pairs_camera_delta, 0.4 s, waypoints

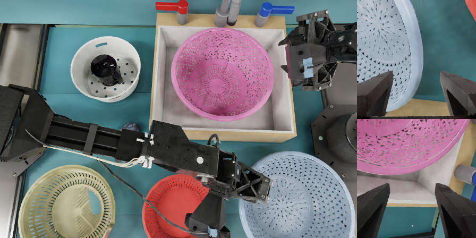R 248 -149 560, -36 -17 92, -21 -94 -26, 45. L 141 152 545, 45 41 79, -82 -15 55, 47. Camera 677, 0 -28 -96

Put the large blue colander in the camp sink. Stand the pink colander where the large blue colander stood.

R: position x=-11 y=+64 z=+2 rotation rx=+1.8 ry=+2.8 rz=-18.3 grip=+1 | L: position x=+0 y=+0 z=+0 rotation rx=+0.0 ry=+0.0 rz=+0.1 grip=-1
